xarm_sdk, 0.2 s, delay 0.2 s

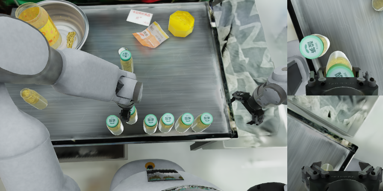R 303 -341 210, 0 0 -100, -87 -49 0, 93. L 339 95 140, 2 0 -100, 96 -30 2, 62. Camera 96 43 1015, 34 -1 -94, -4 -100 0
right.set_servo_cartesian([302.6, -341.3, 210.0, -179.9, -0.1, -60.5])
right.set_gripper_position(779)
left.set_servo_cartesian([339.3, 95.0, 139.6, 179.1, -0.2, 72.8])
left.set_gripper_position(515)

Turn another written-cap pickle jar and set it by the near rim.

right.set_servo_cartesian([302.6, -341.1, 210.0, -179.9, -0.1, -60.5])
right.set_gripper_position(786)
left.set_servo_cartesian([296.4, 87.7, 113.5, 180.0, 0.0, 59.5])
left.set_gripper_position(174)
